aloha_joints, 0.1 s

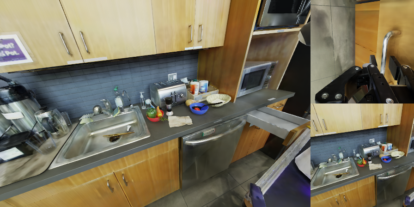R joints -52 54 -39 -127 99 119 -71, 53 -461 55, 53 -7 -84, 83 -13 54, 27. Camera 75 560 600, 82 -37 -43, -46 -88 -12
[-0.908, 0.936, -0.677, -2.213, 1.729, 2.085, -1.234, 0.31]

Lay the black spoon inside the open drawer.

[-0.780, 0.764, -0.784, -2.323, 1.624, 2.176, -1.107, 0.31]
